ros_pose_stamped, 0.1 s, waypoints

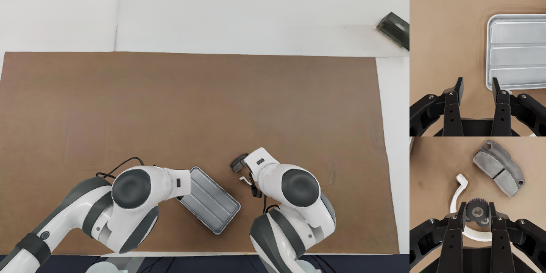R 428 -183 58, 0 -2 -100, 98 -18 1, 32. L 402 112 71, -6 -7 -100, -66 -75 9, 45. Camera 472 11 764, 13 -2 -99, 1 -100 2
right_pose: {position: {x: 0.4280, y: -0.1832, z: 0.0581}, orientation: {x: 0.769, y: 0.639, z: -0.004, w: 0.008}}
right_gripper: {position: 0.0315}
left_pose: {position: {x: 0.4023, y: 0.1118, z: 0.0710}, orientation: {x: 0.935, y: -0.352, z: -0.018, w: 0.042}}
left_gripper: {position: 0.0447}

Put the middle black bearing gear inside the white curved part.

right_pose: {position: {x: 0.4298, y: -0.1881, z: 0.0320}, orientation: {x: 0.758, y: 0.652, z: 0.001, w: 0.000}}
right_gripper: {position: 0.0000}
left_pose: {position: {x: 0.4062, y: 0.0818, z: 0.0457}, orientation: {x: 0.937, y: -0.345, z: -0.020, w: 0.046}}
left_gripper: {position: 0.0436}
